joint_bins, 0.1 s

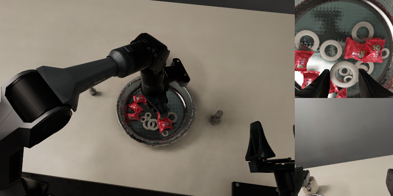R joints 11 1 -1 18 5 1, 180 -257 249, 98 20 4, 20 -93 -31, 100. L joints -35 122 -92 -9 67 26, 287 -1 62, -10 -7 -99, -89 -43 12, 35. Camera -13 -19 741, 42 6 -91, 13 -99 0

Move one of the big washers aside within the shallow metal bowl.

128 128 128 128 128 128 255 124 135 116 135 128 112 73
